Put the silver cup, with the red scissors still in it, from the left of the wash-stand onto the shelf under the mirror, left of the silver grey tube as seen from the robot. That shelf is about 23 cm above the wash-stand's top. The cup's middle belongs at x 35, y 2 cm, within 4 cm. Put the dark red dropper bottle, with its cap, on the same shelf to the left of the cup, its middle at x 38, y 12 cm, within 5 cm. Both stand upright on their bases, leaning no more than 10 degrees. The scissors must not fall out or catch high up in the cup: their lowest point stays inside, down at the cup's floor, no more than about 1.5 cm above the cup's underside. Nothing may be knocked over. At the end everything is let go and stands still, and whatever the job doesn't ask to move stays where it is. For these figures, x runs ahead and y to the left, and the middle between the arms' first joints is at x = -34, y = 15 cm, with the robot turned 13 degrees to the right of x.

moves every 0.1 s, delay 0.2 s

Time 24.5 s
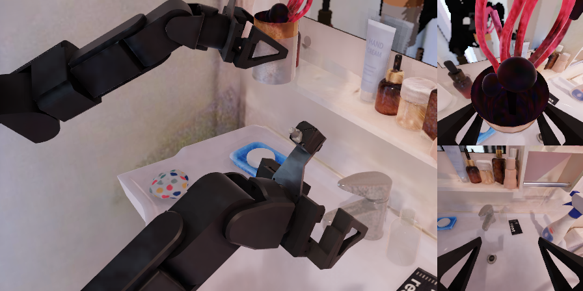C532 R538601377578539548553498415099e451624308 L529577457595528515515500401074e416599463

L521506512
L525507512
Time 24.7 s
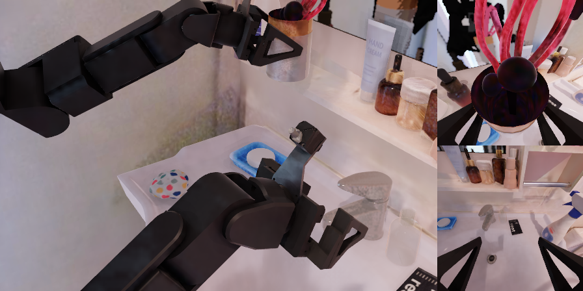C532 R538601377578539548553498415099e451624308 L535577459595528515516500401074e419597463

L529506514
L523508513
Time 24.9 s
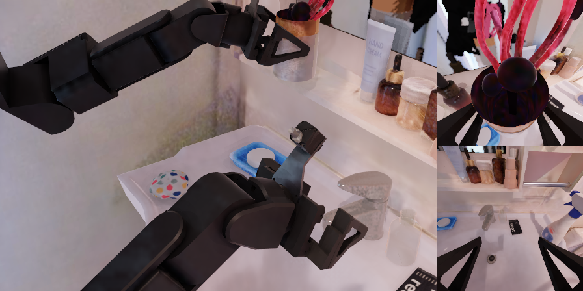C532 R538601377578539548553498415099e451624308 L538578461595528515515500401074e422595463

L517513510
L513515508
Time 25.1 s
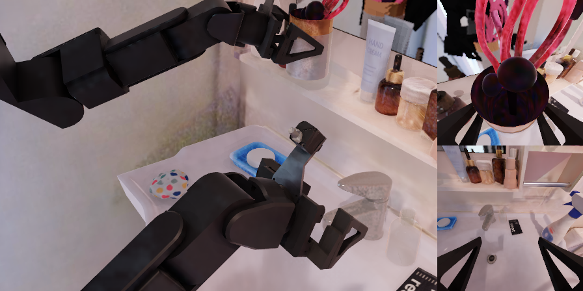C532 R538601377578539548553498415099e451624308 L544578464595528515516500401074e426592463

L510513506
L507507505
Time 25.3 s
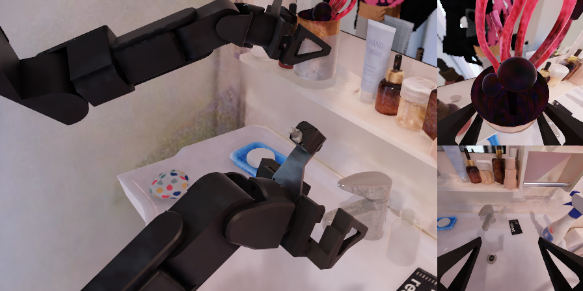C532 R538601377578539548553498415099e451624308 L547580465595528515516500401074e428591463

L505504503
L503505501
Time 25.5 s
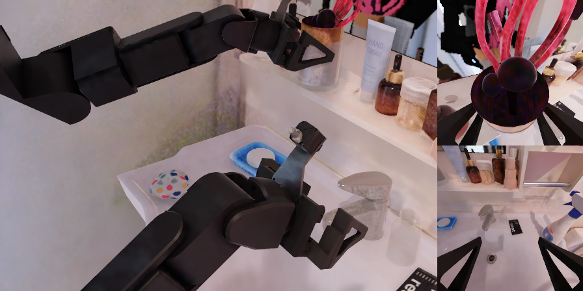C532 R538601377578539548553498415099e451624308 L549582467594529515516500401074e429590462

L503508501
L502509500
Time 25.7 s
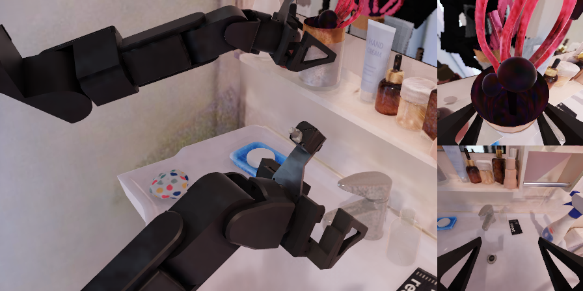C532 R538601377578539548553498415099e451624308 L550583467594529516516500401074e429590462

L502509501
L501508501
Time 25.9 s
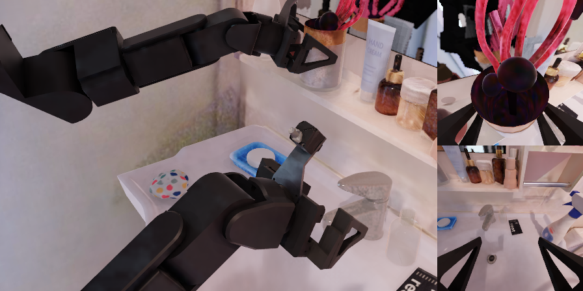C532 R538601377578539548553498415099e451624308 L550584467595528516516500401074e430590462

L501506500
L500503499
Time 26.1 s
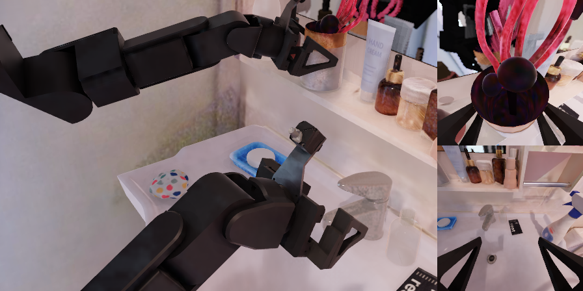C532 R538601377578539548553498415099e451624308 L551585468595529516516500401074e430590462

L500502498
L499501498
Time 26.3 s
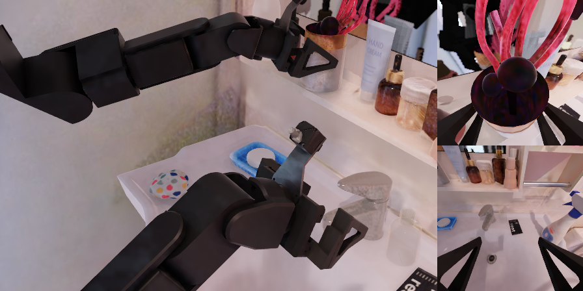C532 R538601377578539548553498415099e451624308 L551586468594529516516500401074e430590462

L499501499
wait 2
L499501499500500500519
L499501499500500500519
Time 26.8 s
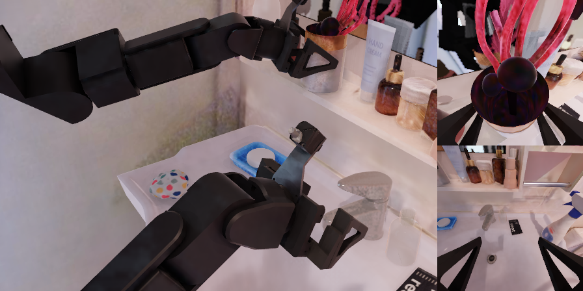C532 R538601377578539548553498415099e451624308 L551586468594529516516500401074e430590462

L499501499500500500517
L500503500
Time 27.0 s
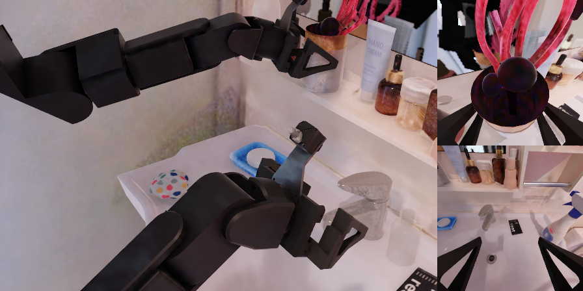C532 R538601377578539548553498415099e451624308 L551586468594529515516500401082e430590462

L500504501
L500504500
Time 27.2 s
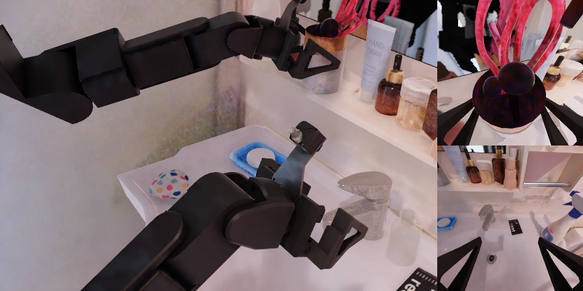C532 R538601377578539548553498415099e451624308 L551585467595528515516500401091e430590462

L500504501
L491501499
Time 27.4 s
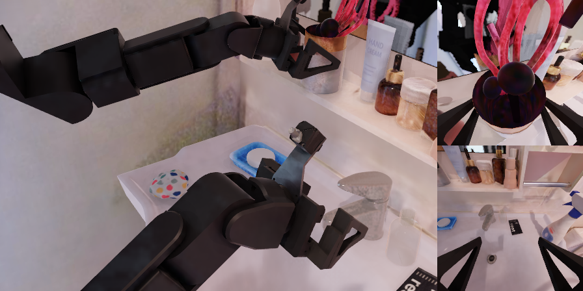C532 R538601377578539548553498415099e451624308 L551585467595528515516500401091e430590462

L482499498
L470496496
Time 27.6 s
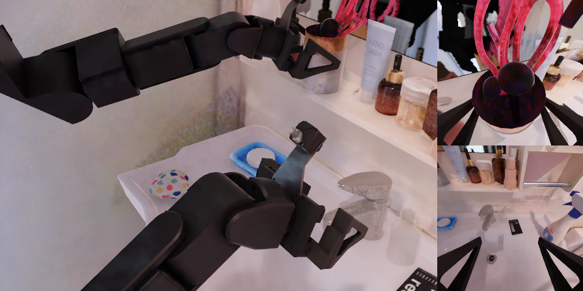C532 R538601377578539548553498415099e451624308 L551585467595529515516500401091e430590462

L461498500
L469498507
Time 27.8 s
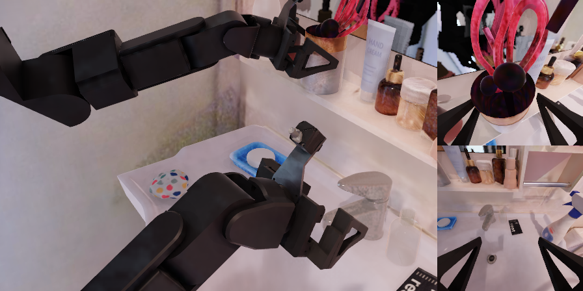C532 R538601377578539548553498415099e451624308 L548584464595529514515499401091e428592462

L472491507
L473487504
